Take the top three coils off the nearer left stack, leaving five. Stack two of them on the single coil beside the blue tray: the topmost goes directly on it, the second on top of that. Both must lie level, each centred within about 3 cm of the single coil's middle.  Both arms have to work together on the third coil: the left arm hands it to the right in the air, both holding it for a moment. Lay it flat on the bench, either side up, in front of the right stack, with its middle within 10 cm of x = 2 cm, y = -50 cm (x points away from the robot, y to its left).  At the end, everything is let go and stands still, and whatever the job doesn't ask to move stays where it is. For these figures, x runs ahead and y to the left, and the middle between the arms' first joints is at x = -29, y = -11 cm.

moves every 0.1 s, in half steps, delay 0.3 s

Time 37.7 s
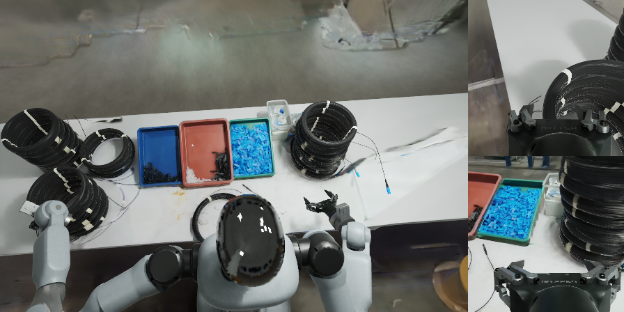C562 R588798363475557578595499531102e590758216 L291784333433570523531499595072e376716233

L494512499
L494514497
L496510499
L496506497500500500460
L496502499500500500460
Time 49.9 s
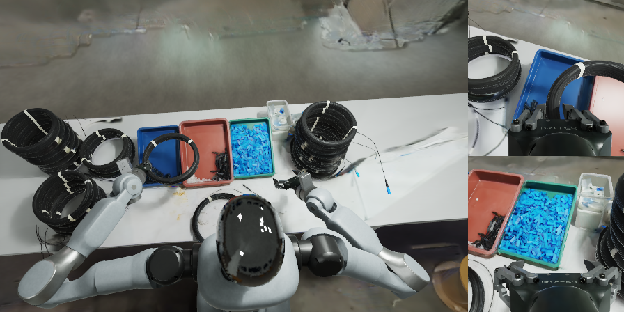C562 R552795387470565569592501539102e639749269 L399779394492571570595483528030e367711260

R460468544496498501500 L572500527502516500490
R466464545496498501500 L574500528502518498490
R462460544497498504500e495474584 L570500527502518498490
R469460545497500504500 L566500528502516498490
R468458543497498504500 L568500528502516498490
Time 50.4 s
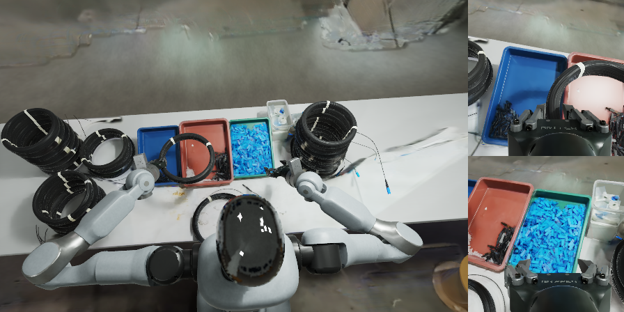C562 R540789397466568565591505542082e640746295 L417781400503570571598483513030e366710272

R468458541497498504500e489468571 L570500527504516499490
R470460543495500503500 L568500527504516499490
R470460543495500503500 L570500527502518498490
R468460543497500506500 L570498529502518500490e513482563
R470460543497500504500 L568500528502516500490e515480564
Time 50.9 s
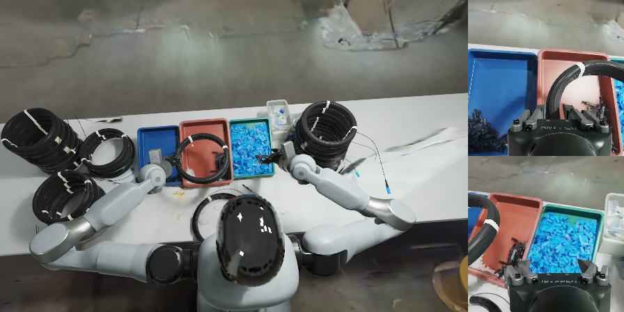C562 R530778407462569562589511544082e638741314 L434783405514570570598483498030e366708286

R470462541495500503500e482456558 L568496528502516498490
R485476528e494458535 L568496528502516498490
R502494513 L570498529502516498490
R504506499 L564498526502516498490
R506504499e508470499 L555496524502512498490
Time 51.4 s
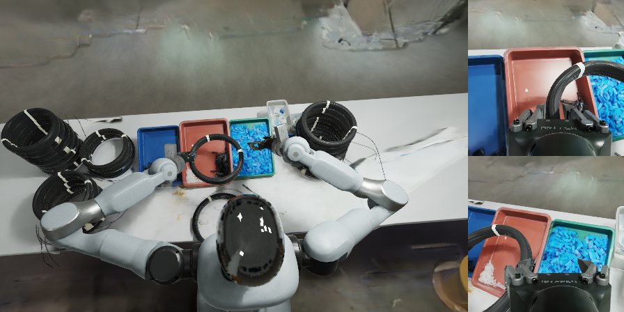C562 R521768417458569559588516544082e633734329 L452786411524571566597483482030e370706301

R504504499e510460500 L543494522502510498490
R508504501 L528490515503506496490
L524488514505504497490
L526490515504504499490e512486523
Re508458501 L530490514502506498490e514484525
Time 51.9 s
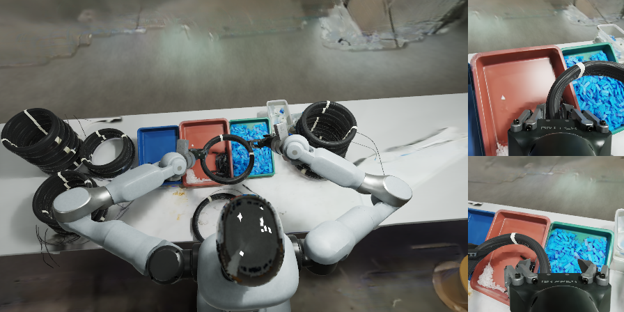C562 R522768417458569559588516544082e634727330 L465788415532571563594483471030e374705312

Re510452502 L524488514
R506498503 L518488513502502498490
L516488511503504496490
L518488511
Re506464501 L516490511502502498490
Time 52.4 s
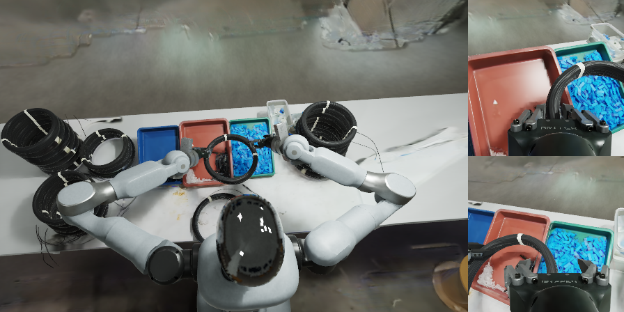C562 R522768417459569559589516544082e634723331 L469788416534571562593483468030e376703316

Re506460501 L519490509
L513490508
L509488508
L506486509
L509486508
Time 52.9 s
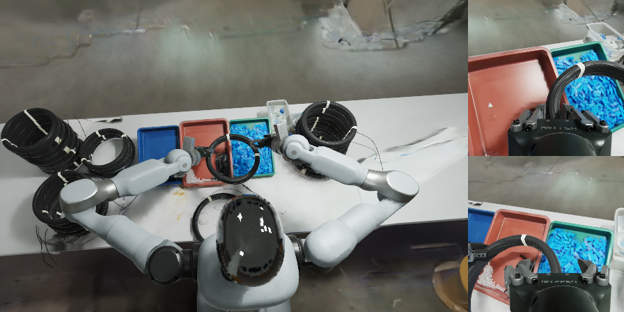C562 R522768417459569559589516544082e635719331 L472789417536571561592483466030e378703318

L509486508
L507492505
L504496503
L502496502
hold
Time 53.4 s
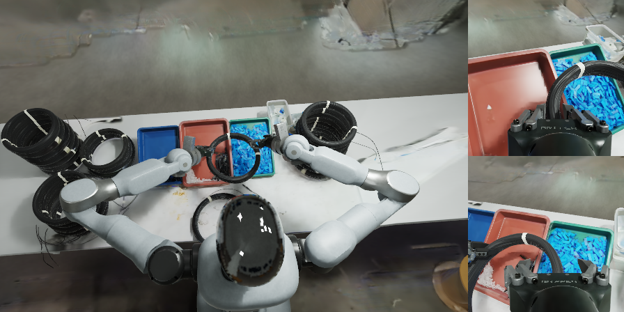C562 R522768417458569559589516544082e635718331 L472788418536570562592483466030e378703319

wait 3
R500514502500500498490
R499528504503500496490
R495546503505498495493
R493556503505498493500
R496538499e492494513
R496532501e494490513
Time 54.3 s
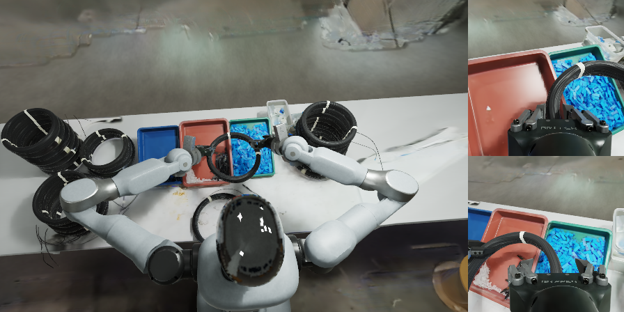C562 R522770418460569560589514543074e635719331 L473787418536570562592482466030e378703319

R497530508503500496500
R497538504
R496524499
R498518502
R495518503
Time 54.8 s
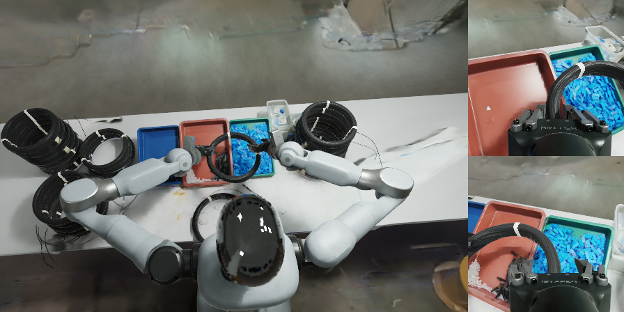C562 R521780420462568562589509544073e633719334 L473787418536570562592482466030e378703319

R498520502500498498500e494492509
R498516500e494488509
R498512502
R496512501
R496512501
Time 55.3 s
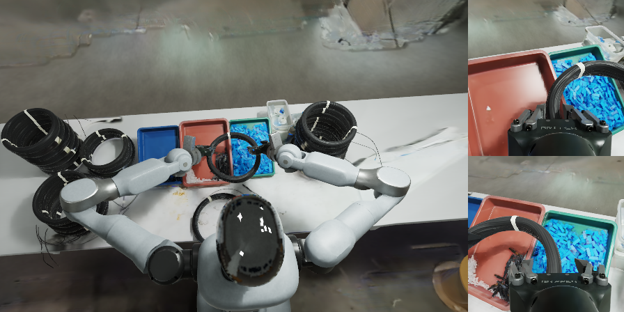C562 R521785420462569562589509545073e632720335 L473787418536570562592482466030e378703319

R498514502
R498508500500500498460
R498504500500500498460
R496502497500500500460
R500502500500500500460
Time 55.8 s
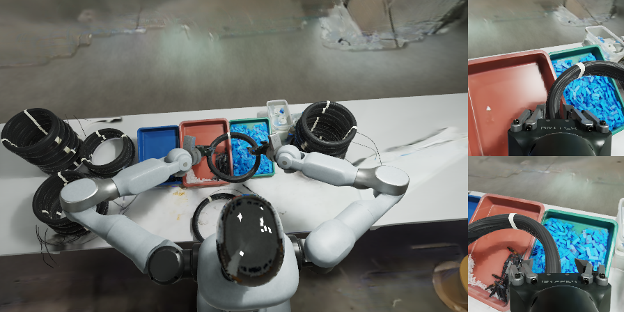C562 R521788421462569562589508545067e631720336 L473787418536570562592482466030e378703319

R504502501500500498467 L496504499
R504502501500500498468 L496504499
R502502500500500500468 L496504499
L496504499
L496504499
